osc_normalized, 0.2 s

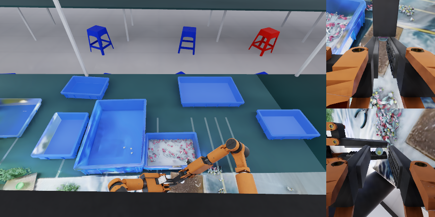R 304 -88 163, -20 63 -75, 23 -71 -66, 25. L 298 -67 143, 24 -71 -67, -95 -31 0, 10. Base. Camera 52 -2 971, 67 -1 -74, 1 -100 2

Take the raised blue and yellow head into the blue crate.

[0.004, -0.036, 0.041, 0.000, 0.005, 0.014, -0.22, 0.000, 0.000, 0.000, 0.000, 0.000, 0.000, 1.00, 0.000, 0.000, 0.000]
